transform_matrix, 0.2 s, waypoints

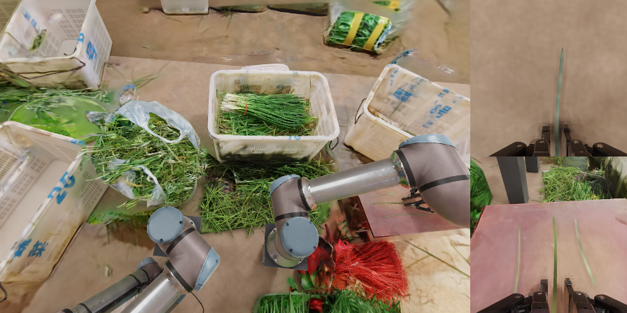R 252 -778 329, -7 61 -79, 99 11 0, 22. L -296 278 18, 0 -1 -100, -80 60 0, 17. Camera -140 -5 1378, 46 2 -89, 9 -100 2
right matrix: -0.089 0.993 -0.073 0.252 0.781 0.115 0.614 -0.778 0.618 -0.002 -0.786 0.329; gripper: 0.022
left matrix: -0.599 -0.801 -0.002 -0.296 -0.801 0.599 -0.006 0.278 0.006 -0.002 -1.000 0.018; gripper: 0.017

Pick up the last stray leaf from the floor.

right matrix: -0.089 0.993 -0.072 0.252 0.781 0.114 0.614 -0.777 0.618 -0.002 -0.786 0.329
left matrix: -0.599 -0.801 -0.006 -0.297 -0.801 0.599 -0.006 0.278 0.008 0.001 -1.000 0.016
